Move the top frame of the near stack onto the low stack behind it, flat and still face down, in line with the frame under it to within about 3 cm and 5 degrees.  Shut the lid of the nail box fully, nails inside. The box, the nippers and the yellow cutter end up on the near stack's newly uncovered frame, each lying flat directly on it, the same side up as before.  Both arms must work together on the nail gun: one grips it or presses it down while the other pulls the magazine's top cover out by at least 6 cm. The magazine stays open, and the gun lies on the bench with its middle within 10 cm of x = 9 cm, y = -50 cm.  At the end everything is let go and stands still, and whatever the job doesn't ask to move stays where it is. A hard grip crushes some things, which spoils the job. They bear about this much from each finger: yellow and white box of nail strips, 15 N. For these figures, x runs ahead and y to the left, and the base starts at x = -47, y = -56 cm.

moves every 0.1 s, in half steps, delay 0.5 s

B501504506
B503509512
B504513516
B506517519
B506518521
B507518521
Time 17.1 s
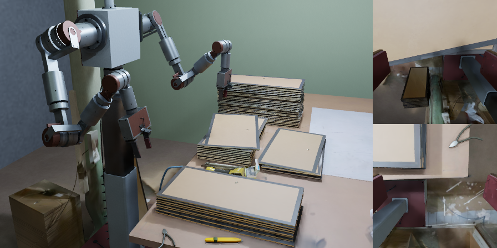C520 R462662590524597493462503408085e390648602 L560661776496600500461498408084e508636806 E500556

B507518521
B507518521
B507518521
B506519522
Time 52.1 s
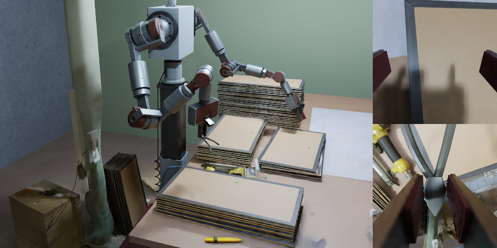C520 R522667646496599514428507431019e467647645 L693706809543580458448484416083e583630864 E500556

R614588640513462494490e557522593
R630598683510452491490e569518617
R634600722504442486490e574510632
R628592747498432482490e574498640
R610576759493426477490e569486642
R591554752487424473490e560474634
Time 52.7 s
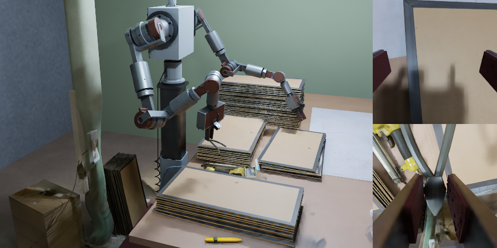C520 R535677659496598518438511422019e473649654 L693706808543580458448484416083e583630864 E500556

R573532729485428471490e549468621
R555514692485438471490e539466601
R540502645486452475490e526472576
R522498583491472484490e515482546
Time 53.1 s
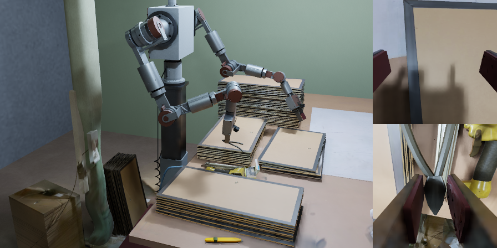C520 R561698706498598517481517403020e487650680 L693706808543580458448484416083e583630864 E500556

R508498531496490495490e505492517
R502500506
hold
hold
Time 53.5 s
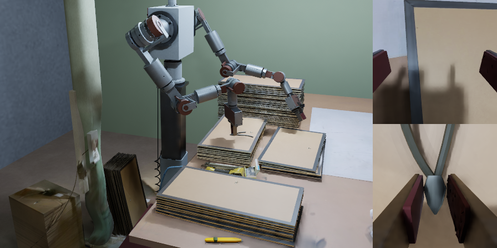C520 R576705750512599508532504405020e496645703 L693706809543580458448484416083e583630864 E500556

hold
hold
R500510500
R498520501
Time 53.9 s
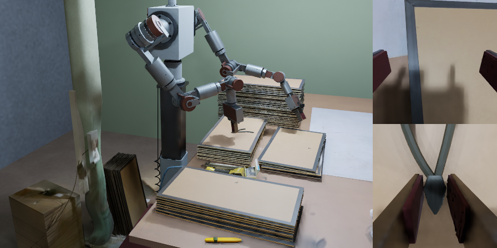C520 R578705757515599506539500408020e498643708 L693706809543580458448484416083e583630864 E500556

R500524500
R500522500e512502477
R500524500e512502473
R503522497
R501514497
R500504500
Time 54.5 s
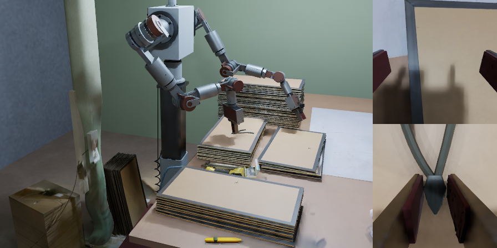C520 R578707757516599506540500408020e498643708 L693706809543580458448484416083e583630864 E500556

Re505500490
R500500500500500500525e505500490
R501500497500500500525
R500500500500500500515
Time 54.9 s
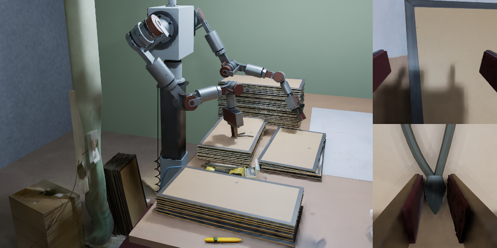C520 R578712757515599506540500408020e500643705 L693706809543580458448484416083e583630864 E500556

hold
hold
hold
R500488500
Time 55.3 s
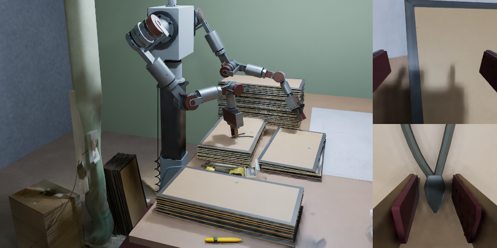C520 R578712757516599506540500408036e500643704 L693706809543580458448484416083e583630864 E500556

R500476500
R500472500
R500472500e515498483
R500472500e519496479
R501472497
R500476500
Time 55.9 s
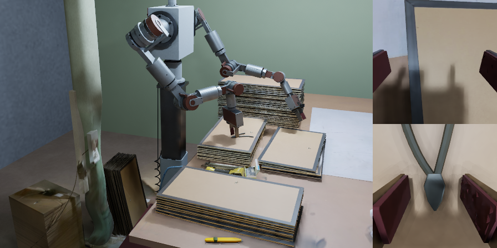C520 R578711757515599506540499408043e501643703 L693706809543580458448484416083e583630864 E500556

R500488500
Re506498492
Re506500492
hold
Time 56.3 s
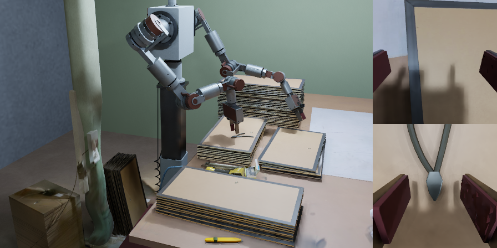C520 R578705757515599506540500408043e503642701 L693706809543580458448484416083e583630864 E500556

hold
hold
B500496500
B500491500
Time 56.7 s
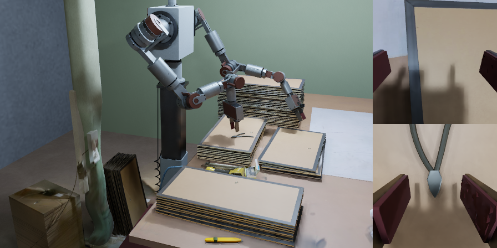C520 R578702757515599506540500408043e504642701 L693706809543580458448484416083e583630864 E500556

B500486501
B499482501
B499480500
B499480500
B499480500
B499480500
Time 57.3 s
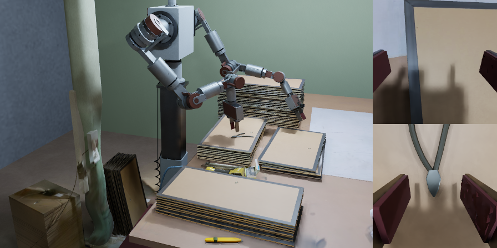C520 R577702756515599506540500408043e504642700 L693706808543580458448484416083e583630863 E500556

B499480501
B499480501
B500480500
B500480500
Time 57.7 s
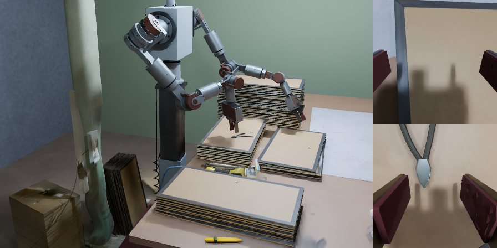C520 R576702752515599506540500408043e502642695 L691706804543580458448484416083e581630859 E500556

B500480500
B499480500
B499480501
B499480501
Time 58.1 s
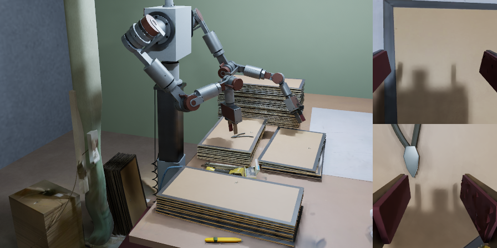C520 R574702747515599506540500408043e500642691 L689706799543580458448484416083e579630855 E500556

B499480500
B499480500
B499480501
B499480501
